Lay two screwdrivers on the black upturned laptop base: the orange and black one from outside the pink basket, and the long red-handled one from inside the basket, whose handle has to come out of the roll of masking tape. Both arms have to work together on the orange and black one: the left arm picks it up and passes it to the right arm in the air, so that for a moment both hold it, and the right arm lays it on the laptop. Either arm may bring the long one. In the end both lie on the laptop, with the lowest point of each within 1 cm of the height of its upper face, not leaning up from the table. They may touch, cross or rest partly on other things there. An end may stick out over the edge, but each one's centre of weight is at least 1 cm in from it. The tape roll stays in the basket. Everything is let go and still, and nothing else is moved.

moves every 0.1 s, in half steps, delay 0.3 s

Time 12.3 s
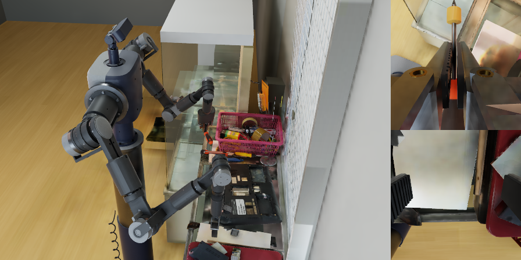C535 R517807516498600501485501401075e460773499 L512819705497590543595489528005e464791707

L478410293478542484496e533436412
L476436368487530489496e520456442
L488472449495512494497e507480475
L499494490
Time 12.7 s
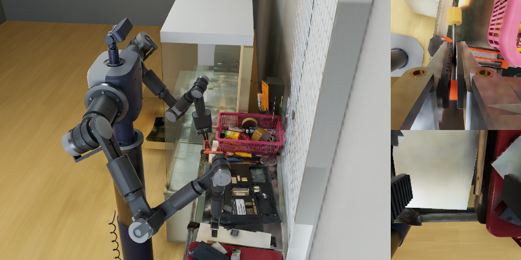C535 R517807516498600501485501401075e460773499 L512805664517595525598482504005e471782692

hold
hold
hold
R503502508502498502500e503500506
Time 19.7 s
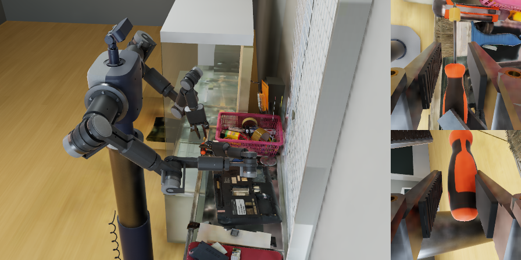C535 R507795633445545570546587481027e474765564 L508790651522596520598478496025e479771683

R548536422508496467490e507512431
R554538406508496461490e505514417
R557542391505494457490e502512403
R557540379505492455490e499508396
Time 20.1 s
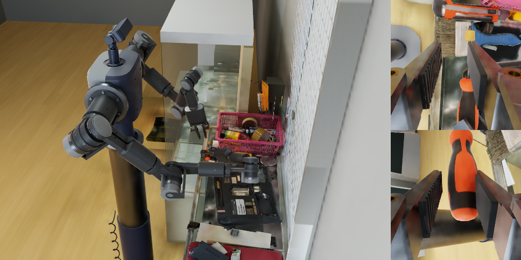C535 R513800624451549572560579487027e475767555 L508790651522596520598478496025e479771683

R554536371505490453490e494504392
R550530366503488451490e490500388
R545526362501488454490e486494389
R538520367499488456490e482490393
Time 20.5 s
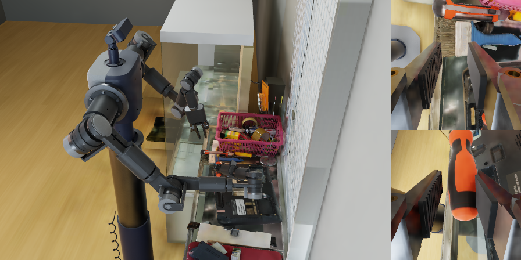C535 R525808602465558574584555497027e475769536 L508790651522596520598478496025e479771683

R531514374498488460490e479486400
R523510383496488464490e478482412
R517506398495488468490e478482424
R511502416495490474490e481484438
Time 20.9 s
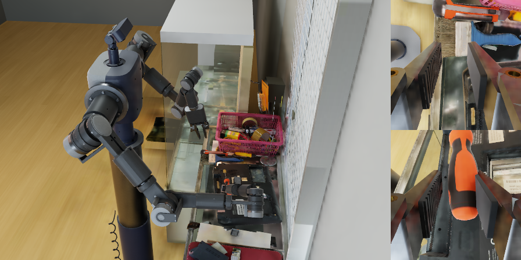C535 R534812576479565573597522508027e472768514 L508790651522596520598478496025e479771683

R507500437496494482490e485486455
R504502461497496492490e491490473
R500502486e497496490
hold
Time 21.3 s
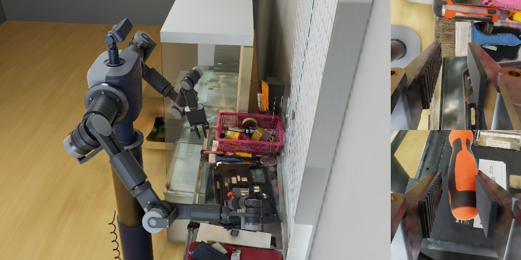C535 R538813557489570570599500516027e468765500 L508790651522596520598478496025e479771683

hold
hold
hold
R504504500
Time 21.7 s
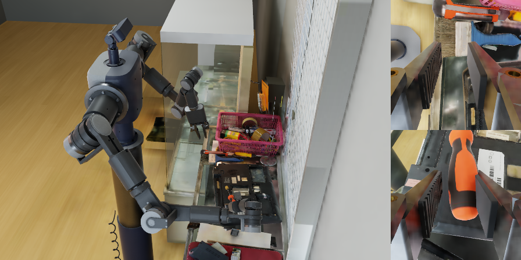C535 R538813554489571569598497518027e468763497 L508790651522596520598478496025e479771683

R506508499502502498490
R508508499
R504510498
R504508500
R504506500
R504504502
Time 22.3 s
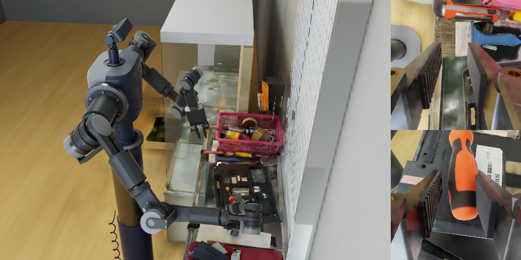C535 R539814553490571570598496517027e467764497 L508790651522596520598478496025e479771683

R504504502
R502506500
R502506500
R502504500
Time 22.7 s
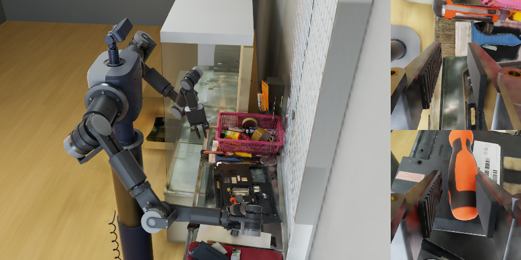C535 R540815553491571570598496517027e468763498 L508790651522596520598478496025e479771683

R502504502
R502504502
R502504500
R502504500
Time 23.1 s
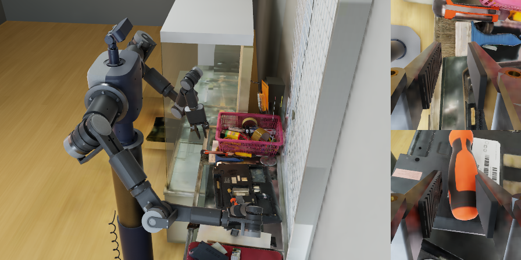C535 R541816553491571570598496517027e468763498 L508790651522596520598478496025e479771683

R500504500
R500504500
R500506502
R500506500
